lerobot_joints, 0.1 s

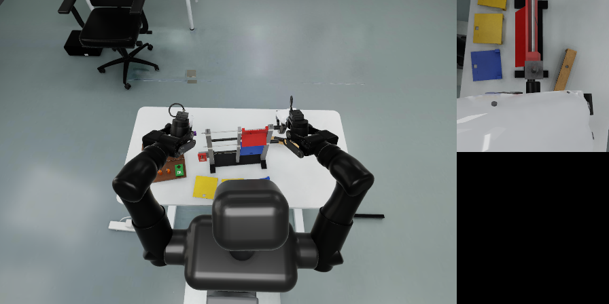R joints 137 -22 -55 82 -18 10 -22, 504 -164 299, 0 33 -95, 99 11 4, 17, tips -54 118 196, -56 173 188, -64 128 153, -84 130 144, -104 131 134. L joints -148 21 64 -90 12 -18 23, 455 210 312, -3 -27 -96, 99 11 -6, 17, tips 38 129 191, 45 178 196, 56 130 159, 76 134 150, 96 137 141. Camera -93 30 1190, 47 2 -88, 3 -100 -1
{"right_j1.pos": 136.6, "right_j2.pos": -21.5, "right_j3.pos": -55.3, "right_j4.pos": 81.6, "right_j5.pos": -17.6, "right_j6.pos": 9.9, "right_j7.pos": -22.1, "right_grip.pos": 18, "right_thumb_x.pos": -53.8, "right_thumb_y.pos": 118.0, "right_thumb_z.pos": 196.0, "right_index_x.pos": -55.9, "right_index_y.pos": 173.4, "right_index_z.pos": 187.7, "right_middle_x.pos": -63.5, "right_middle_y.pos": 128.3, "right_middle_z.pos": 152.6, "right_ring_x.pos": -84.0, "right_ring_y.pos": 130.5, "right_ring_z.pos": 144.3, "right_little_x.pos": -103.5, "right_little_y.pos": 130.9, "right_little_z.pos": 133.9, "left_j1.pos": -147.9, "left_j2.pos": 21.0, "left_j3.pos": 64.1, "left_j4.pos": -90.2, "left_j5.pos": 12.1, "left_j6.pos": -18.3, "left_j7.pos": 22.8, "left_grip.pos": 18, "left_thumb_x.pos": 38.2, "left_thumb_y.pos": 129.3, "left_thumb_z.pos": 190.8, "left_index_x.pos": 44.9, "left_index_y.pos": 177.6, "left_index_z.pos": 195.6, "left_middle_x.pos": 55.6, "left_middle_y.pos": 130.4, "left_middle_z.pos": 159.0, "left_ring_x.pos": 75.7, "left_ring_y.pos": 134.3, "left_ring_z.pos": 150.0, "left_little_x.pos": 95.6, "left_little_y.pos": 137.5, "left_little_z.pos": 141.0}

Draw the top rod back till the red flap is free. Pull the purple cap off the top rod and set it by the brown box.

{"right_j1.pos": 136.7, "right_j2.pos": -21.5, "right_j3.pos": -55.3, "right_j4.pos": 81.6, "right_j5.pos": -17.6, "right_j6.pos": 9.8, "right_j7.pos": -22.1, "right_grip.pos": 0, "right_thumb_x.pos": -53.8, "right_thumb_y.pos": 117.9, "right_thumb_z.pos": 196.0, "right_index_x.pos": -55.9, "right_index_y.pos": 173.4, "right_index_z.pos": 187.7, "right_middle_x.pos": -63.5, "right_middle_y.pos": 128.3, "right_middle_z.pos": 152.6, "right_ring_x.pos": -84.0, "right_ring_y.pos": 130.5, "right_ring_z.pos": 144.3, "right_little_x.pos": -103.5, "right_little_y.pos": 130.9, "right_little_z.pos": 133.9, "left_j1.pos": -147.7, "left_j2.pos": 21.1, "left_j3.pos": 64.5, "left_j4.pos": -90.2, "left_j5.pos": 12.5, "left_j6.pos": -18.1, "left_j7.pos": 22.4, "left_grip.pos": 0, "left_thumb_x.pos": 38.2, "left_thumb_y.pos": 129.4, "left_thumb_z.pos": 190.8, "left_index_x.pos": 44.9, "left_index_y.pos": 177.5, "left_index_z.pos": 195.7, "left_middle_x.pos": 55.6, "left_middle_y.pos": 130.4, "left_middle_z.pos": 159.0, "left_ring_x.pos": 75.7, "left_ring_y.pos": 134.3, "left_ring_z.pos": 150.0, "left_little_x.pos": 95.6, "left_little_y.pos": 137.5, "left_little_z.pos": 141.0}
